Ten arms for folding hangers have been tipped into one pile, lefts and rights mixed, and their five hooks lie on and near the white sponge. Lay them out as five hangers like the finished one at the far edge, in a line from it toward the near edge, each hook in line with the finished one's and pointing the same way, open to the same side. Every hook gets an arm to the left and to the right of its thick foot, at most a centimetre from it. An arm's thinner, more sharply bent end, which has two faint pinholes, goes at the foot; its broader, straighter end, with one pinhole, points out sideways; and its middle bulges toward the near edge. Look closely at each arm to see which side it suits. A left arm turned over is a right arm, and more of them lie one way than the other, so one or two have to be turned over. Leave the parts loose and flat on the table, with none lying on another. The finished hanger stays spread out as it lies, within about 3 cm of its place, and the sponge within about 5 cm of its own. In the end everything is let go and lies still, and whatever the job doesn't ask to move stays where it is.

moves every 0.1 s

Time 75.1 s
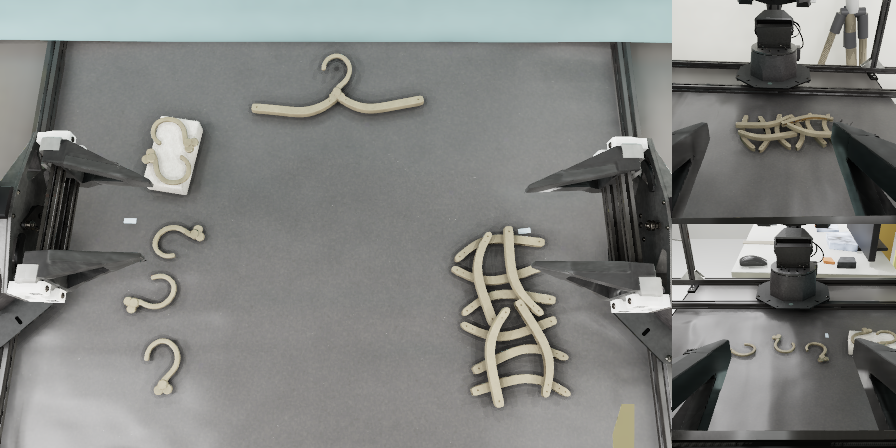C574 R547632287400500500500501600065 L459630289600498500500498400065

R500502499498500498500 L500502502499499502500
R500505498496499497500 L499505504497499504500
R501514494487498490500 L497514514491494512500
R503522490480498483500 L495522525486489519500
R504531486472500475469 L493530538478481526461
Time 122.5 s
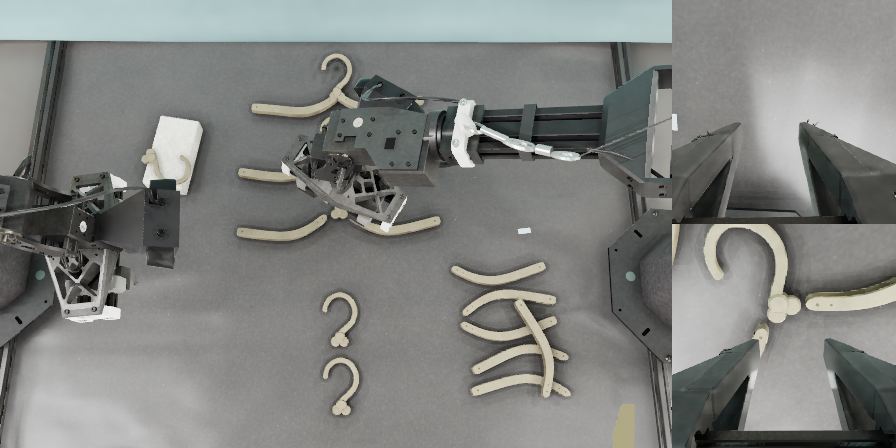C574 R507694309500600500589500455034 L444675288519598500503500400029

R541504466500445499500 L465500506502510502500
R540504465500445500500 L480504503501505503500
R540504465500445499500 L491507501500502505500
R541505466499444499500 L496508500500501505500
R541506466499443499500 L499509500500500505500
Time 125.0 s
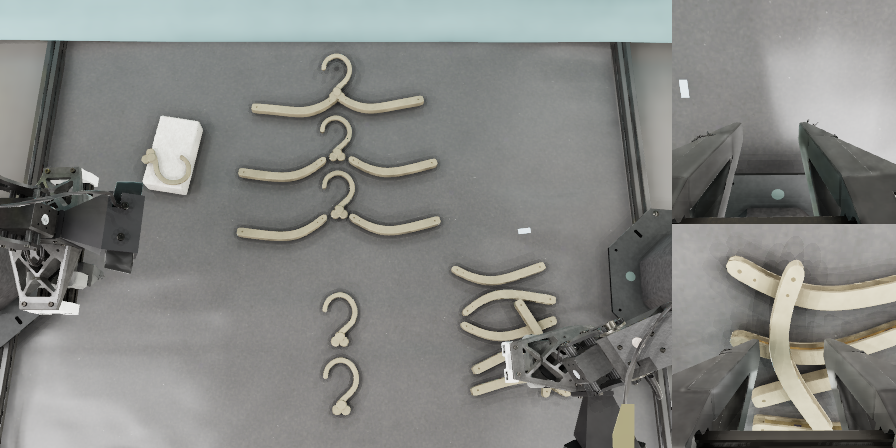C574 R569700260498600500400498498034 L436676289517599501497501400029

R507511501502499496500
R507510501502499496500
R507510501502499496500
R508510501502499496500
R508510501502499496500
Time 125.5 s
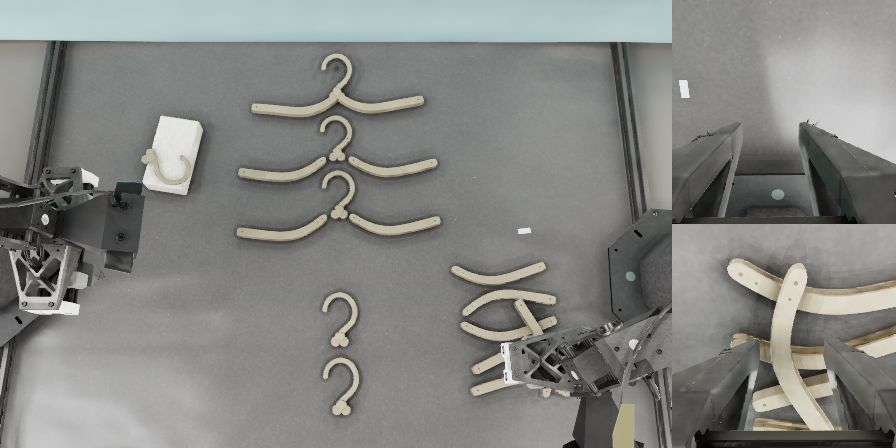C574 R569701260499600500400499498034 L436675289517599501497501400029

R506507501501499497500
R503504501
R502502501
hold
hold
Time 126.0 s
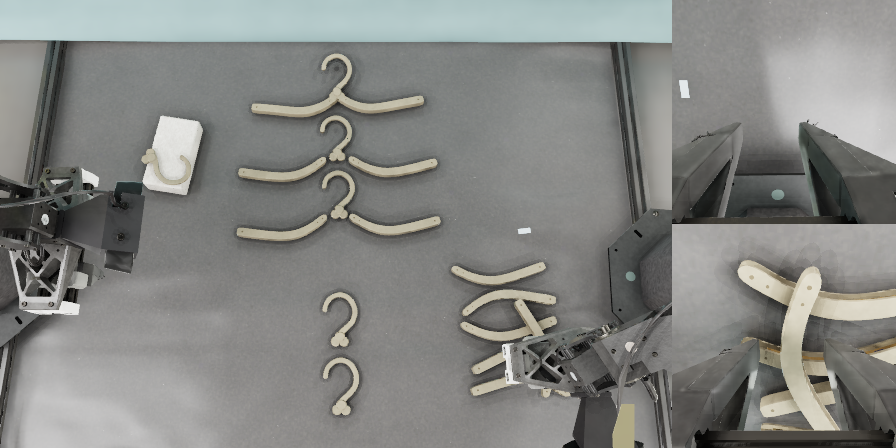C574 R571702261501600501400501497034 L436675289517599501497501400029

hold
hold
R499500500500500500466
R500500500500500500466
R500500500500500500481
R500500500500500500491
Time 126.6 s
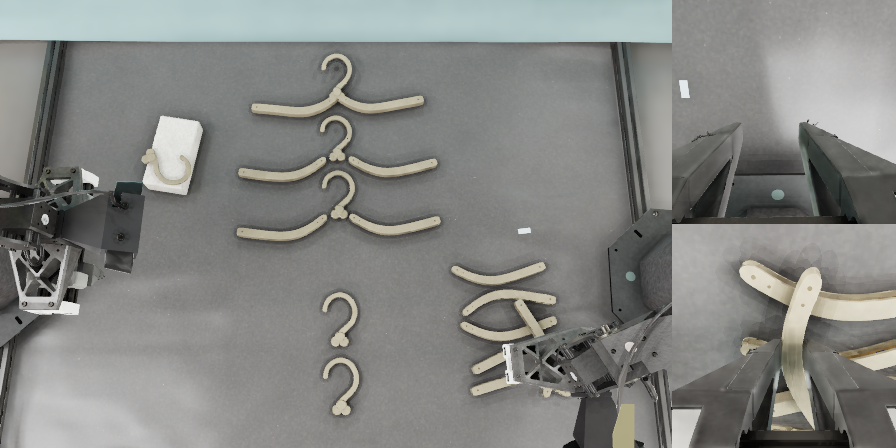C574 R571702261501600501400501497010 L436675289517599501497501400029

R499499500500500500491
R499500500500500500491
R500493500 L501501503500501500500
R499486500 L502502505501502500500
R494482499500505500491 L504508517502506503500
R487482498500510501491 L507513528504509505500
R469485499500528502491 L509519541504513507500
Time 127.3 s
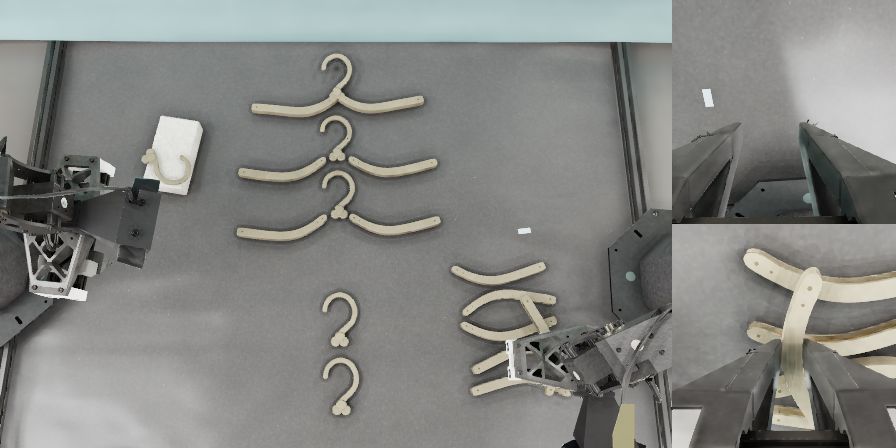C574 R570698261503600502400503506010 L438679295513599502485504401029

R454487500500542502491 L511521548503517508500
R441492501500554502491 L512523552502520508500
R432494502500559503491 L512524552500522508500
R429495502500561503491 L512523545499521507500
R427494502500561503491 L511522539498518506500
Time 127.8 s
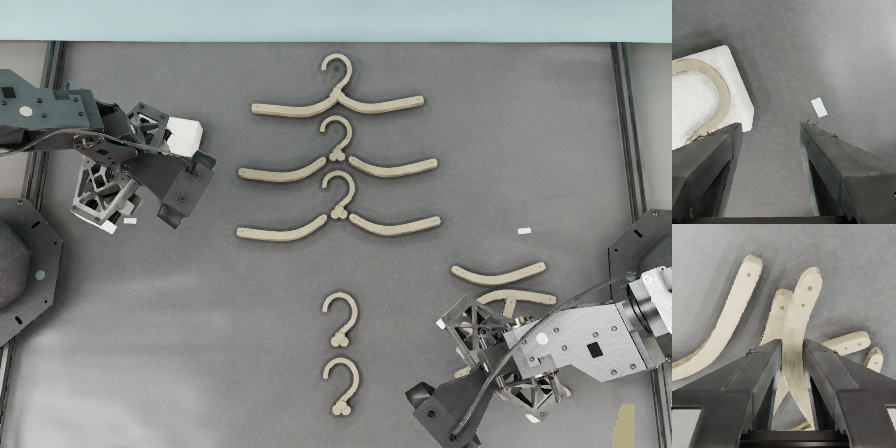C574 R547696262503600501441501580010 L443690315501600501452501412029

R427494502500559502491 L507519526499512503500
R427494503500558502491 L504516516499506502500
R435497503500549503491 L503512507
R444499502500541503491 L502510503
R461502501500526503491 L502506502
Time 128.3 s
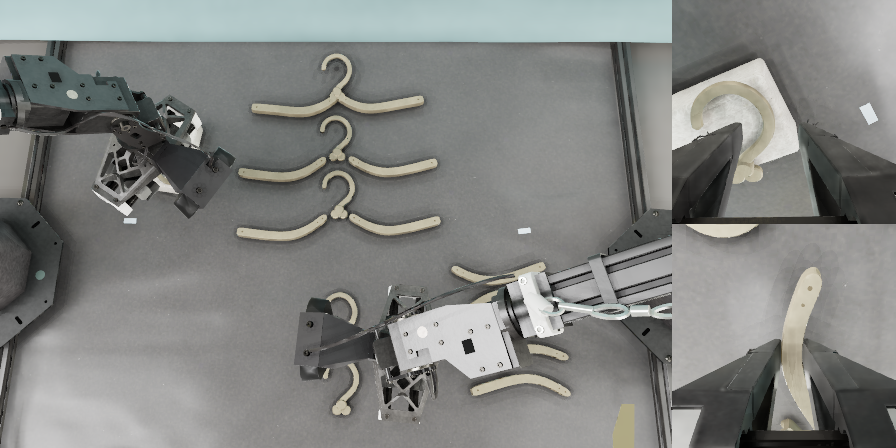C574 R524698262504600500511499599010 L446696320498600500445498417029

R475504501500515503491 L500504502
R485504500500506503491 L500502501
R488503500500503504491
R489500500500502504491 L498499501
R490498501500501504491 L499499501
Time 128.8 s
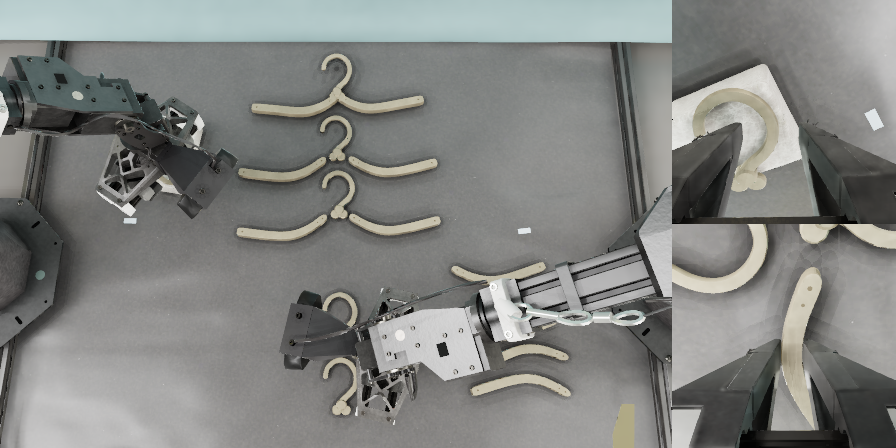C574 R519703262504600500523499597010 L446698320498600500445498417029

R491496501500501503491 L498499501
R492494501500501503491 L498499501
R492492500500501503491 L498501500
R491491500500501504491 L497505498
R492492501500501503491 L497504497
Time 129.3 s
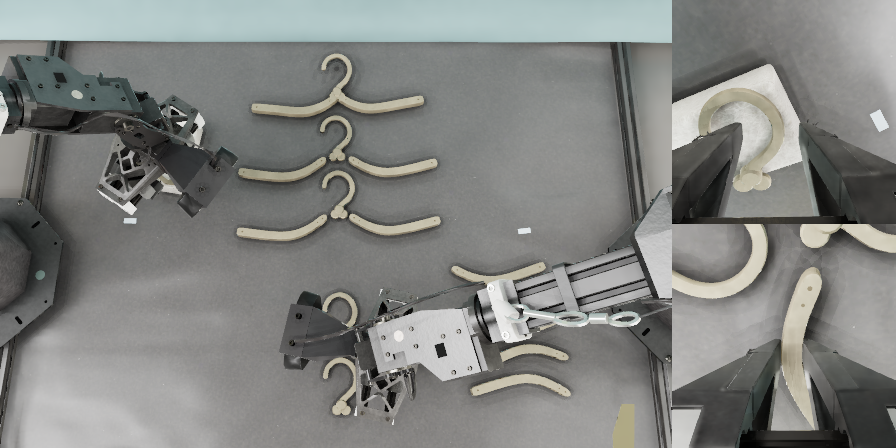C574 R519704262504600501523499597010 L447698321499600500445500417029

R493492500500501503491 L496503497
R494497501500501503491 L495503497
R497502501 L495503497
R499502501 L495503497
R501501502 L495503497
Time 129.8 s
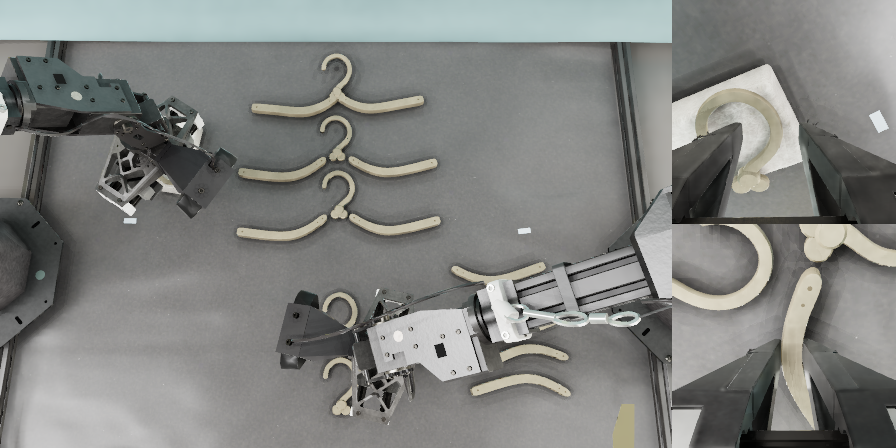C574 R517704262500600500524500597010 L446698321499600500445499417029

R502501502 L496502497
R503501502 L498501499
R503501501
R503501501
R503501501
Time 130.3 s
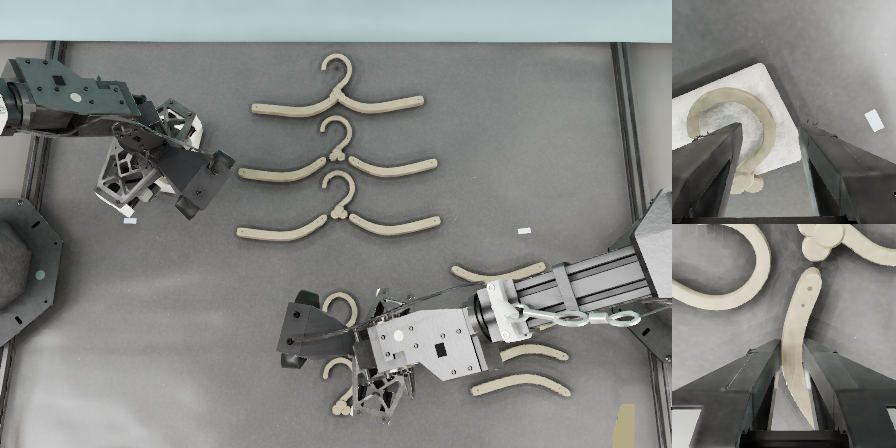C574 R518704262501600500524500597010 L445699320498600500445499417029

R502500501
hold
hold
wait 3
R500499500500500501517 L500500500500500500470
R499499500500500501517 L500500500500500499470
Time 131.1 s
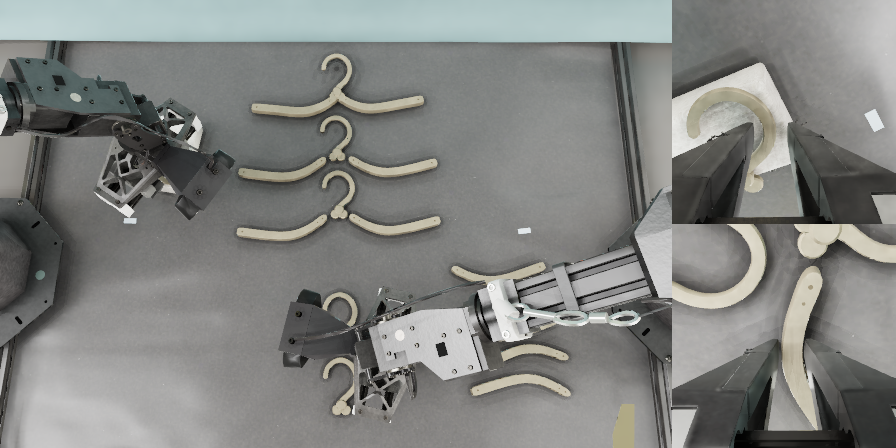C574 R518705262501600501524499597018 L445699320498600500445499417013

R499499500499500500513 L500500500500500499483
L501499500500500499492
L501500500500500500492
L501500500500500500492
R499499499
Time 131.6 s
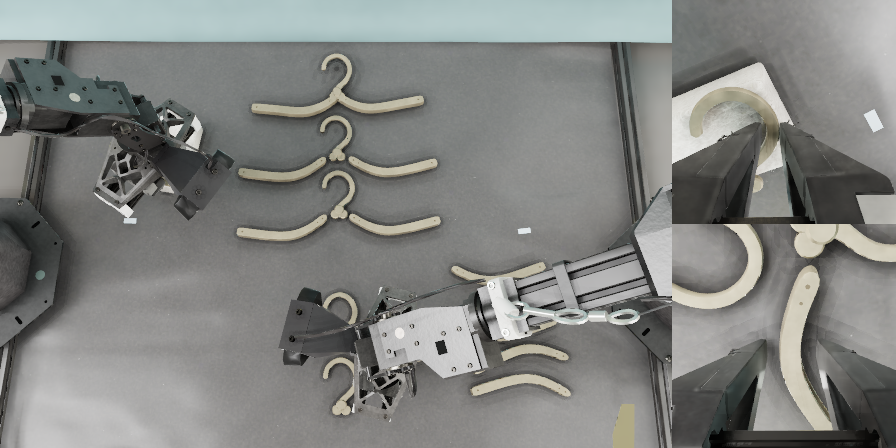C574 R518705262501600500525500597025 L445699320499600499445499417009

R499490500 L500493500
R500482499 L501486500
R503479501500498501500 L505483499501497500492
R506480504500496501500 L512482499501494499492
R521486511500490501500 L527485495501483499492
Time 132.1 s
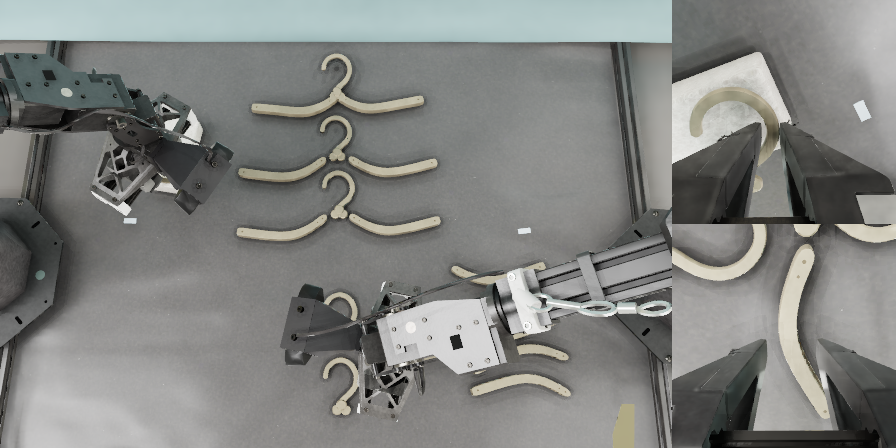C574 R520697263500600500520500598025 L446694320498600499452498413009

R538493520501485499500 L539489490501474498492
R550499529501482499500 L551493485501464498492
R557502532500480499500 L556497483501458499492
R562504534500480499500 L560498481501454499492
R564504535500481499500 L561498481501453499492
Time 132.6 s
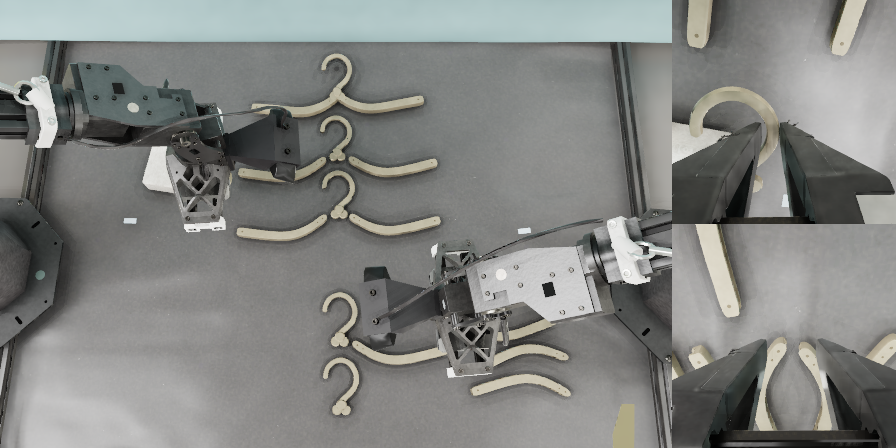C574 R542695276499600500489500599025 L467692316498600501515501401009

R563505534500483499500 L561498481501452499492
R564507533501485498500 L562497481501451499492
R556512528501489497500 L561498481500450498492
R548516523500492497500 L561497481501449498492
R531520515500495497500 L560497481501449498492
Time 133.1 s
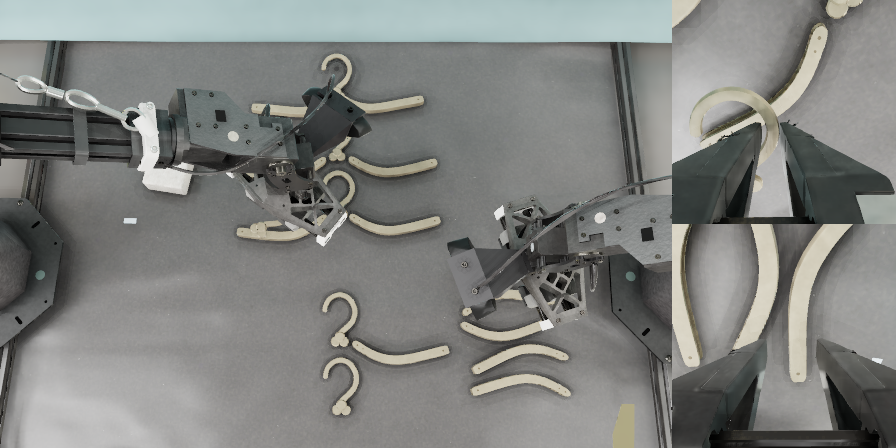C574 R563696289497600500470499595026 L490693310498600500584502446008

R518522509500498496500 L560497480500449498492
R509523503500499496500 L553501482500457498492
R506524500499500496500 L545505485500464499492
R506520500499500496500 L531509489501477498492
R506517499499500496500 L519513493501488498492
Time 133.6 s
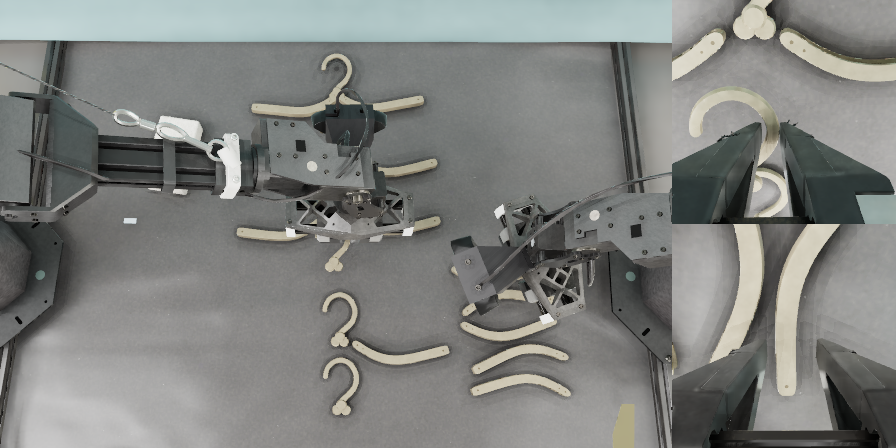C574 R564702291497600500468499595026 L506697304497600499600503502008

R507513499499500496500 L511514495501496498492
R508510499500500496500 L508513498
R509509499500500496500 L506508498
R508509499500500496500 L504506498
R508508498499501496500 L503502498
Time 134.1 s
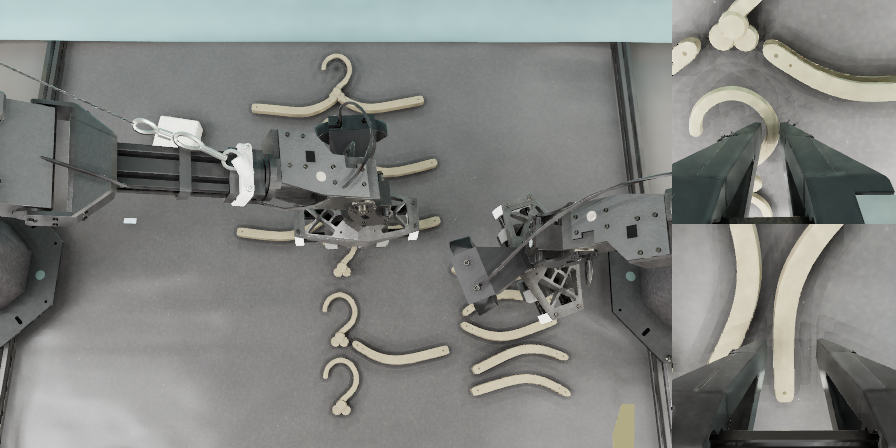C574 R564703291496600500468498595026 L508702304498600499600502505008

R509508498499501495500 L502501497
R507506499499501496500 L501499497
R504504499 L501498497
R502502499 L501498497
L501498497
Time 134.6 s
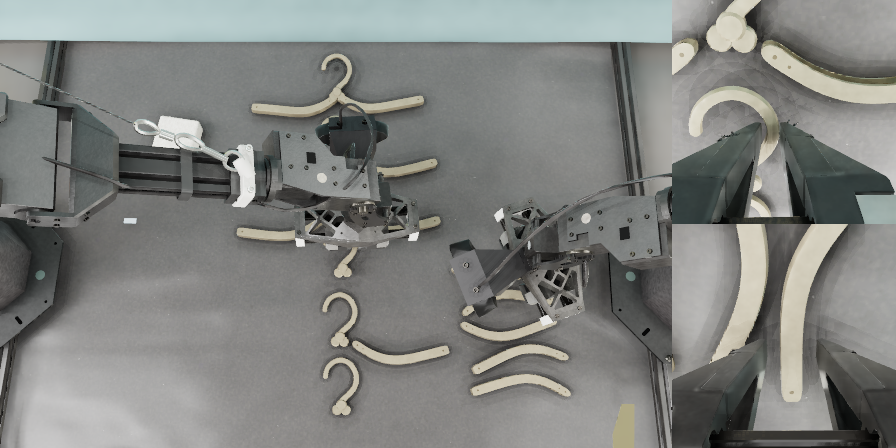C574 R566705291500600500468501595026 L508703304499600500600501505008

L500503498
L498508498
L498507500
L498504500
L499502501
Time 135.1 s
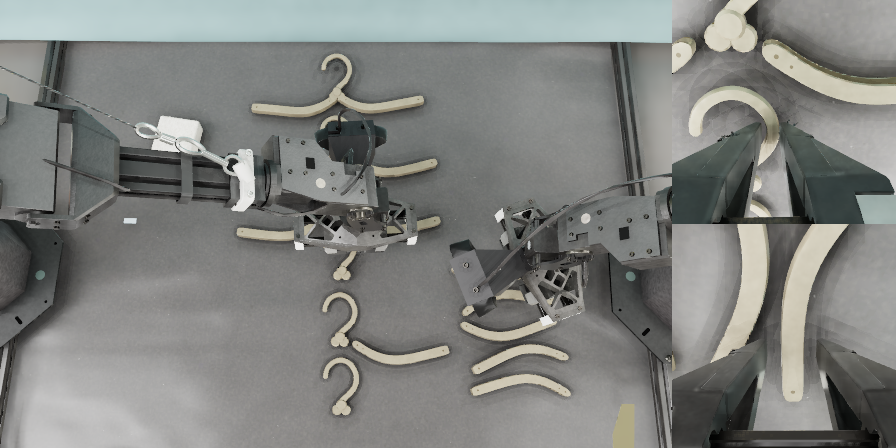C574 R566705291501600499469501595026 L507704303499600500600501504008

hold
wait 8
R500500500501499500474 L500500500500500500514
R500500501500500500474 L500500500500500500513
R500500500500499500488 L500500500500500500510
R500500500500499500490
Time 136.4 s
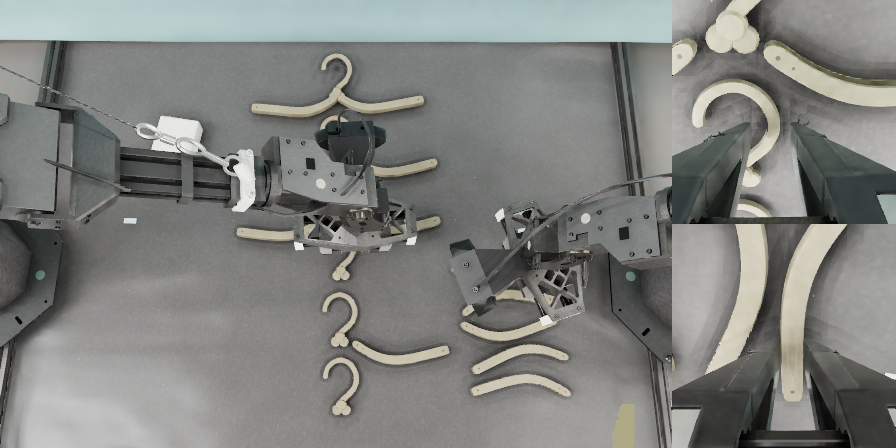C574 R566705291501600500469501595010 L507704303499600500600501504020

R500500500500499500490
R500500500500499500490
hold
R500491500 L500493500
R500482500 L501486500
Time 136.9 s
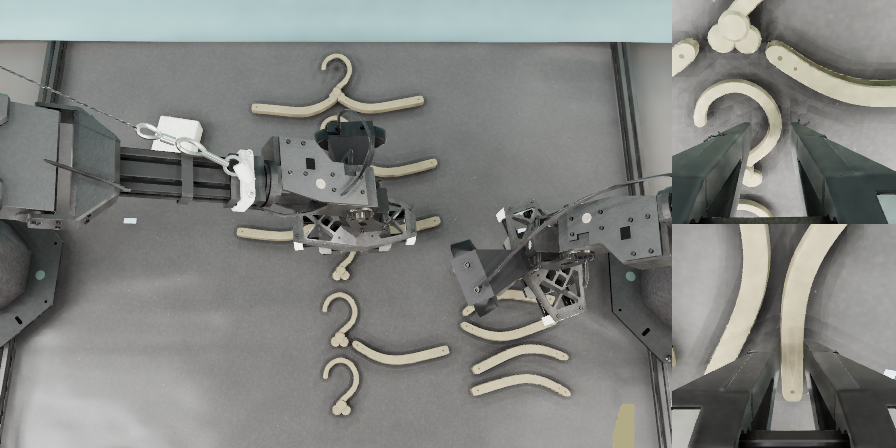C574 R567704291502600500468501595010 L507704303498600500600502504020

R495477496500499501490 L495479499500503499500
R488476492500498503490 L494472498500506496500
R478481476500496503490 L476464496501518491510
R469485463501495502490 L461462493502527487510
R459490449500496502490 L446459490505536484506
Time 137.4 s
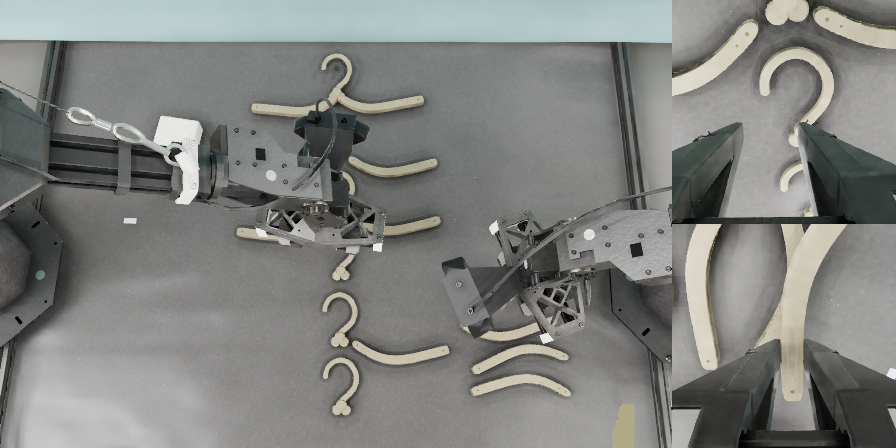C574 R561697283502600500465500594010 L496695302506600501598495480029

R455494442500497502490 L436461488507540482500
R453496438500500502490 L430462487509543482500
R452495436500503502490 L428465488511543483500
R453496436499506502490 L428467489513542483500
R454496437499507502490 L428470488515542483500
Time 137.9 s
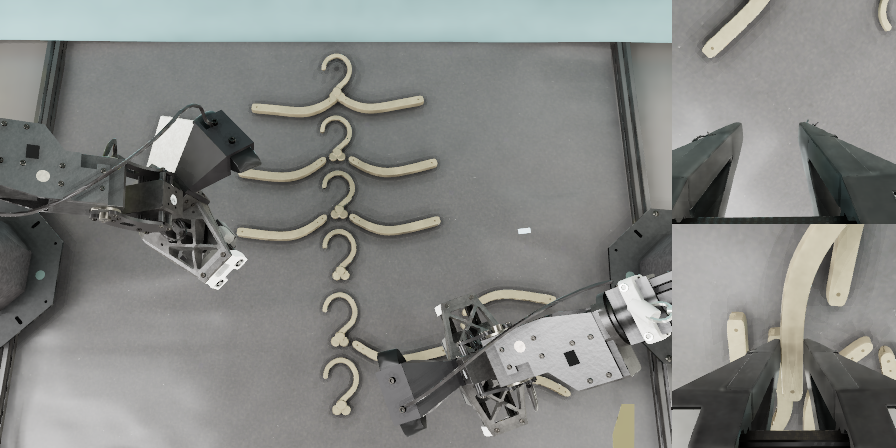C574 R544697260502600501468500595010 L470679297531595503565481426029

R459498445499508502490 L429470487517542483500
R464500452499507502490 L430472487519541485500
R475503467499505502490 L440477489517536487500
R484505478499503502490 L448482491516530490500
R490505488 L467491495510518494500
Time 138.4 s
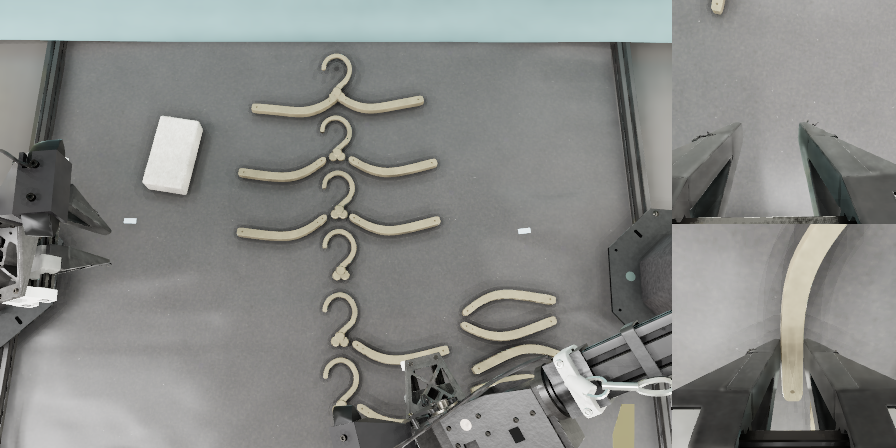C574 R533701243503600502477499597010 L440663290557582501504498400029

R492504491499501503490 L482497496506511498500
R493502493498500503490 L494502498502505501500
R494499493498500503490 L500502499
R495496494499500503490 L502503499
R496495494 L501504500
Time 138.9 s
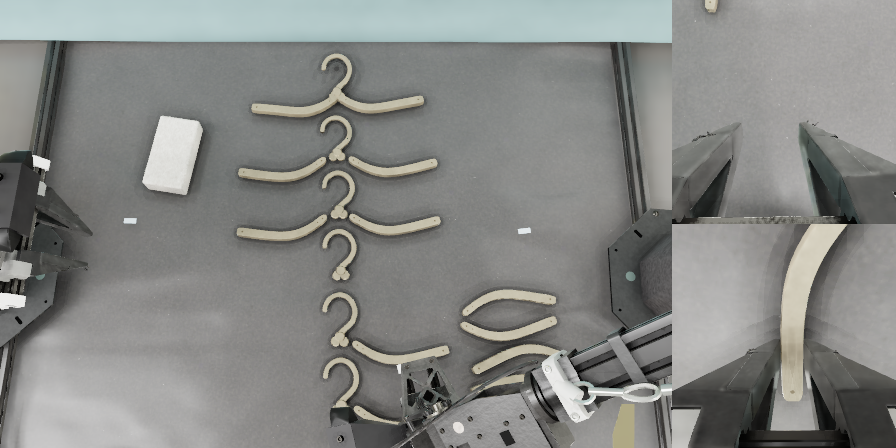C574 R532704242503600501478499598010 L436662289559581499497501400029

R496494495 L502504500
R496494495 L502503501
R496494495 L502503500
R496493495 L502501500
R498498496
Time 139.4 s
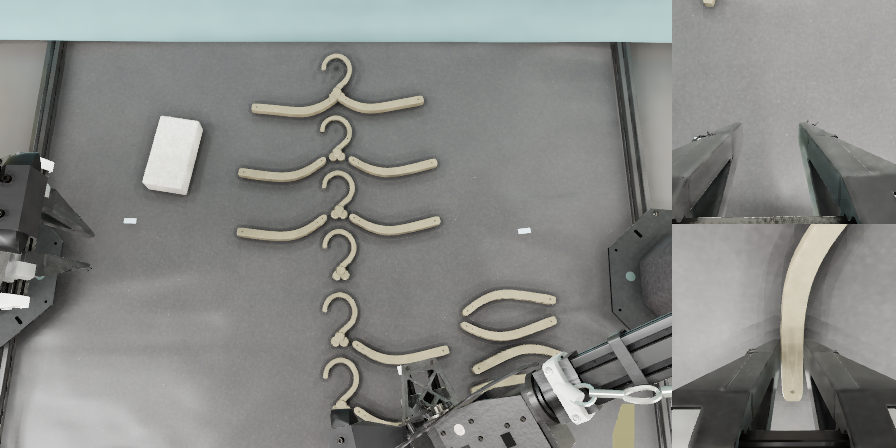C574 R532704242502600501478499598010 L437663289557582499497501400029

R499502498 L501499500
R500502499
R502502500 L501498500
R503502501
R504502501
R504502502
R504502502
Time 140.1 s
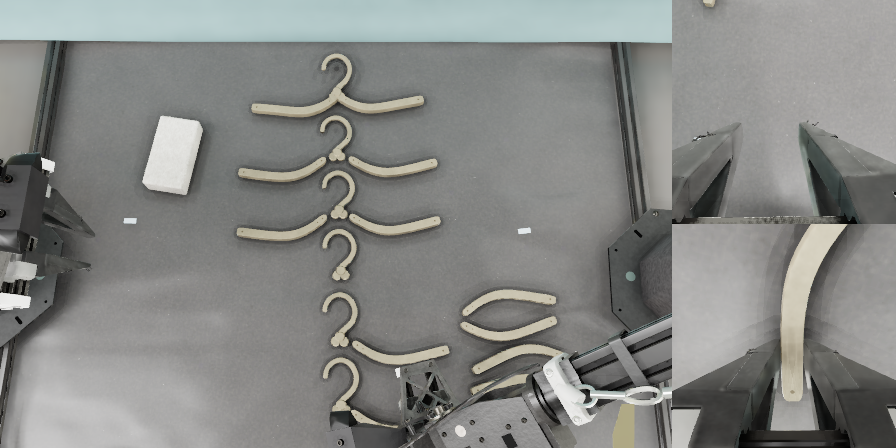C574 R531704241500600500478500598010 L437663289557582499497501400029

R503501501
hold
hold
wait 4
R500500500500500500516
R500499500500500500516
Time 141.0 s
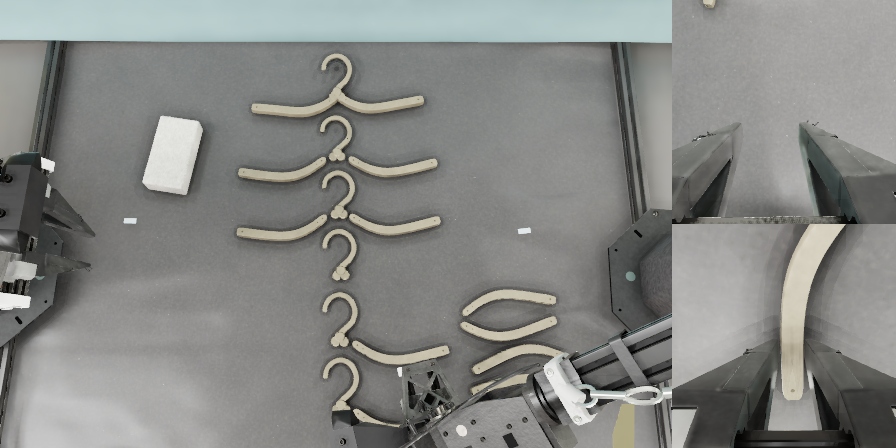C574 R531704242500600501478500598018 L437663289557582499497501400029

R500499500500500500513
hold
hold
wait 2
R499491500
R499483499
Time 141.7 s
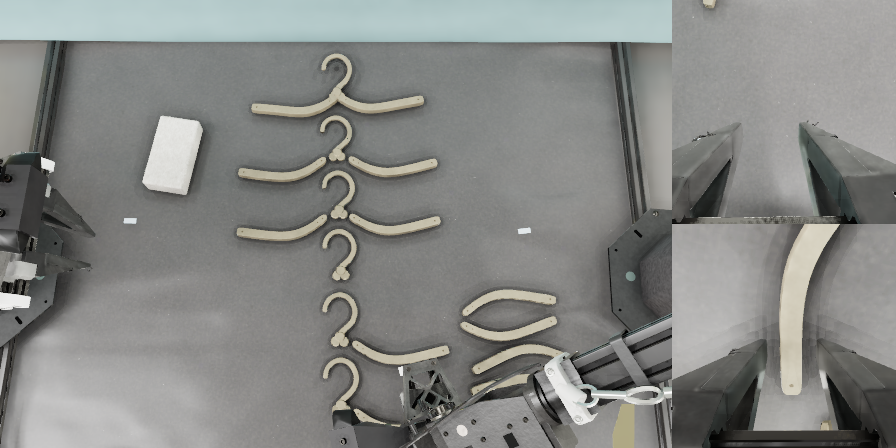C574 R532704242502600501478499598025 L437663289557582499497501400029

R503478501
R506477502499501502500
R524482511499505501500
R541489518499507501500
R557495525500509500500
